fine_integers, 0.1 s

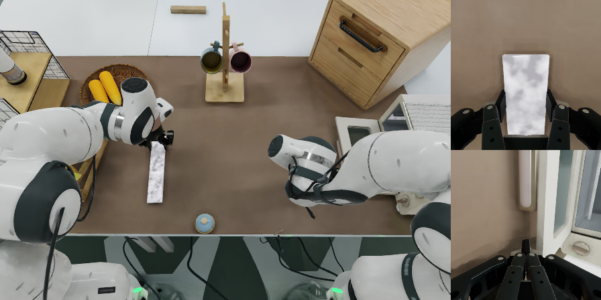R 337 -375 26, -7 -77 -64, -3 -64 77, 0. L 488 279 10, 0 0 -100, 4 -100 0, 52. Camera -42 42 949, 48 -1 -88, -1 -100 1
33661,-37520,2596,22647,-667,-618,0,48847,27876,958,-31373,-670,64,5234

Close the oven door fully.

33800,-38932,2472,22651,-373,-175,0,48859,27879,958,-31372,-676,57,1226
